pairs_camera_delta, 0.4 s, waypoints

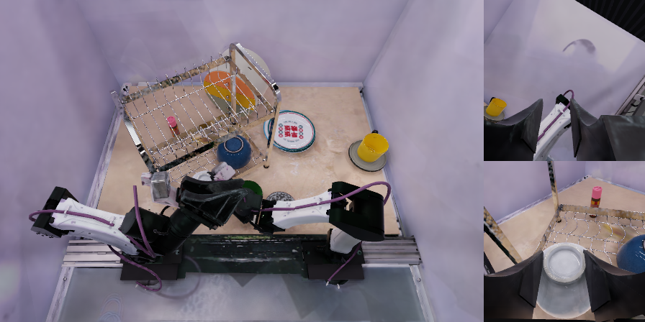R -118 56 834, -73 -60 33, 68 -61 40, 52. L -11 52 540, 65 -73 -23, 16 42 -89, 35. Camera 955, 0 -49 -87

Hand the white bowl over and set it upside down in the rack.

R: position x=-2 y=-2 z=+5 rotation rx=+2.9 ry=+1.8 rz=+2.1 grip=-41 | L: position x=+0 y=+0 z=+0 rotation rx=-0.4 ry=+0.2 rz=-0.3 grip=+1
